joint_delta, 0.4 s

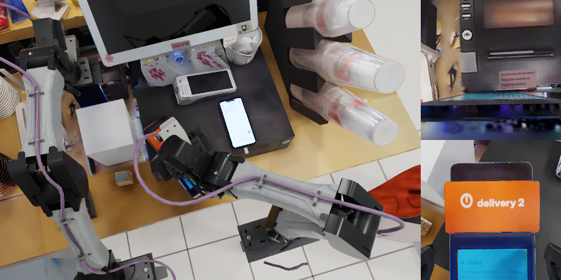R joints 48 71 45 -22 18 19, 263 -13 164, 66 27 -70, 38 -92 0, 89. L joints -5 128 127 -65 -1 -2, 524 185 178, 40 -2 -92, -6 -100 -1, 89. Camera -26 -26 963, 33 -10 -94, -28 -96 0

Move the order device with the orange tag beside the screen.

R500500500500500500501 L503521506503503502501
